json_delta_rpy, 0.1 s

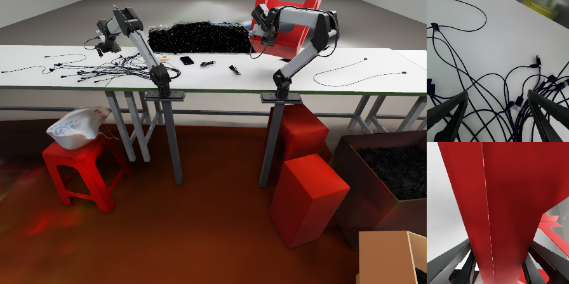R 242 -259 235, 80 -31 -52, 46 -24 86, 60. L 408 773 85, 47 53 -70, 75 -66 0, 98. Camera -1057 -5 598, 76 4 -65, 5 -100 -1

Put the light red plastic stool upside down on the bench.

{"right": {"position": {"x": 1.2, "y": 1.9, "z": -15.2}, "rotation": {"roll": 0.3, "pitch": 1.0, "yaw": 1.0}, "grip": 0.20}}
